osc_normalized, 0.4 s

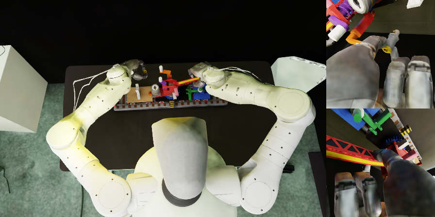R 516 -116 184, 3 17 -98, -100 -7 -4, 13, tips -28 -87 195, -26 -105 196, -15 -76 99, 4 -80 92, 22 -87 79. L 574 119 191, 1 -52 -85, 96 23 -13, 15, tips -31 92 191, -30 114 191, -12 79 97, 5 80 91, 24 86 80. Camera 3 52 1301, 32 -1 -95, -7 -100 -1

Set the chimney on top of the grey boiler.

[0.000, 0.000, 0.000, 0.000, 0.000, 0.000, 0.92, 0.000, 0.000, 0.000, 0.000, 0.000, 0.000, 0.000, 0.000, 0.000, 0.000, 0.000, 0.000, 0.000, 0.000, 0.000, -0.311, -0.193, 0.237, -0.015, -0.025, 0.036, 1.00, 0.000, 0.000, 0.000, 0.000, 0.000, 0.000, 0.000, 0.000, 0.000, 0.000, 0.000, 0.000, 0.000, 0.000, 0.000]
